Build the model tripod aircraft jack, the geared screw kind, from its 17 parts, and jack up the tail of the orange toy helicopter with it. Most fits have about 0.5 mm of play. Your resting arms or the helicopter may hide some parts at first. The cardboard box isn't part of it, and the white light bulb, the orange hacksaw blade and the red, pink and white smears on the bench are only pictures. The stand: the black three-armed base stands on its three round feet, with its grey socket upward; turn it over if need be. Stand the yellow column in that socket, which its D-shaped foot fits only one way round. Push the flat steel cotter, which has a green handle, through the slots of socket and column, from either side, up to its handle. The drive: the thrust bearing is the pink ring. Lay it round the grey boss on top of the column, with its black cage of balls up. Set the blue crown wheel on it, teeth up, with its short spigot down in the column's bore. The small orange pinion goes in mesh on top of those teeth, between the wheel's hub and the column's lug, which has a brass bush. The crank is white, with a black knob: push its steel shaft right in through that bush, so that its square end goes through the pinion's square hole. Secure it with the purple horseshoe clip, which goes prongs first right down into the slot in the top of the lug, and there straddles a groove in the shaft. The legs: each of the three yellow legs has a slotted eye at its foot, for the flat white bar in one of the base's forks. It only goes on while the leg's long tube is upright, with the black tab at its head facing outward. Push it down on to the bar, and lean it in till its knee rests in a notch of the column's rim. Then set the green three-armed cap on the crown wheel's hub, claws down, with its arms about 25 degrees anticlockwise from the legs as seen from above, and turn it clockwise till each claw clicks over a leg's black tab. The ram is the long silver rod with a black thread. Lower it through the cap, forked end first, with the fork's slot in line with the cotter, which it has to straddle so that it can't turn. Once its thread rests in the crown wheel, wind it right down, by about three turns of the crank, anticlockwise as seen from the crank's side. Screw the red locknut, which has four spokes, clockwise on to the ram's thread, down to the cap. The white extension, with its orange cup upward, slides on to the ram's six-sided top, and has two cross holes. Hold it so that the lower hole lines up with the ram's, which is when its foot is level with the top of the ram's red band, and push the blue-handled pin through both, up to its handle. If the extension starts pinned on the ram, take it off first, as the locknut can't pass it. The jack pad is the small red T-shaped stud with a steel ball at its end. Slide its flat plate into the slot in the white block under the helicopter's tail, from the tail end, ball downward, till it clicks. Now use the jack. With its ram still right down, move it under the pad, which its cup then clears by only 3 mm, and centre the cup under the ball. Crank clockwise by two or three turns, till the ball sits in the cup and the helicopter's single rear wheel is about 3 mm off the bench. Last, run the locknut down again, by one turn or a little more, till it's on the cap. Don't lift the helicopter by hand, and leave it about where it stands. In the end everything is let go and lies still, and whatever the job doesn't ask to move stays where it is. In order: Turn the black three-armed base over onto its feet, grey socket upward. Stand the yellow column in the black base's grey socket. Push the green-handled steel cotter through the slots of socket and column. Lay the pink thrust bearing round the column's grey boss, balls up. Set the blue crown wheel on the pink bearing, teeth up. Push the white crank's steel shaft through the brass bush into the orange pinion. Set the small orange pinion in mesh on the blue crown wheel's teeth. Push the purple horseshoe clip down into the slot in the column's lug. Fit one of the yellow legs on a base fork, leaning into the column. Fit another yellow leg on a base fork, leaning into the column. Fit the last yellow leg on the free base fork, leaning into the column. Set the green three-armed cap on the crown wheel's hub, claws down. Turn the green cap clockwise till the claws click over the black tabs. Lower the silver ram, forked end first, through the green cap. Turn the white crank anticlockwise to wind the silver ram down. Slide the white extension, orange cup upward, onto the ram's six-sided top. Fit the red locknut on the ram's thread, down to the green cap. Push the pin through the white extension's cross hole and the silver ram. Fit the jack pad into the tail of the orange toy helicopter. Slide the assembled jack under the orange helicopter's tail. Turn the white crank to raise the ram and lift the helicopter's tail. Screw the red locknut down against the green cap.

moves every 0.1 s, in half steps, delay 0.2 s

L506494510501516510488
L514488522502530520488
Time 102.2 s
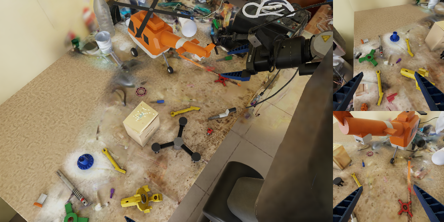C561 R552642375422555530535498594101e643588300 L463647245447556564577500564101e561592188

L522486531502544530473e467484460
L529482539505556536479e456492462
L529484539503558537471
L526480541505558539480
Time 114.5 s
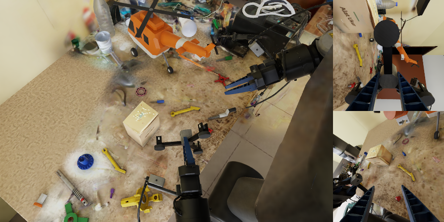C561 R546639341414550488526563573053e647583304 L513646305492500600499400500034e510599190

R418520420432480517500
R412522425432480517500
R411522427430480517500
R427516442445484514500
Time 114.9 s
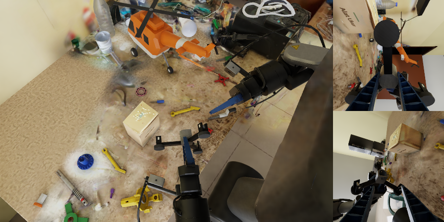C561 R532642323414526457511593536053e637595315 L513646305492500600499400500034e510599190

R443512457461488510500
R470506478480494504500e460516525
R488502492494498502500e489502518
hold
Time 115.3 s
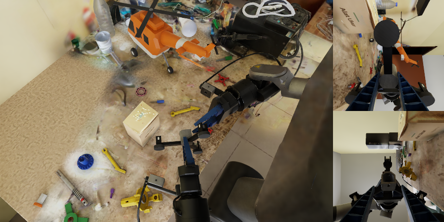C561 R520645312417501444501600501053e620606321 L512646305492500600499400500034e509599190

hold
hold
hold
R485500489
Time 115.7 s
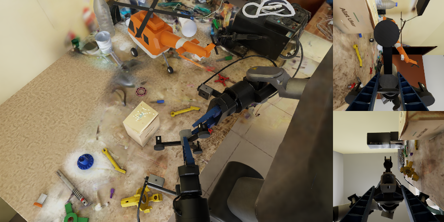C561 R519646312417500444500600500053e619607322 L512646305492500600499400500034e509599190

R470500478499500499500
R467498478
R474498483e493502507
R481500488e496500511
R487500488
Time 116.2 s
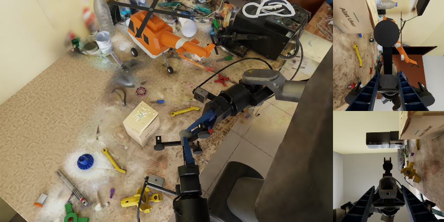C561 R514646309417501444501600500053e617607322 L512646305492500600499400500034e509599190

R492500494501500499460
R496500498500500500460
R499500499500500500461
R500500500500500500467
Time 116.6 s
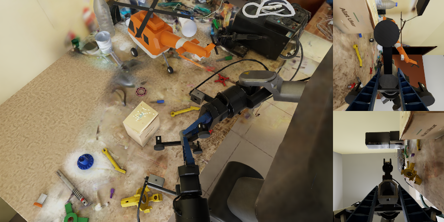C561 R512646307417501444501600500037e617608323 L512646305492500600499400500034e509599190

R500500500500500500467
R500500500500500500467
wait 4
L503500500500500500514
L503500500500500500512
L500500500500500500510
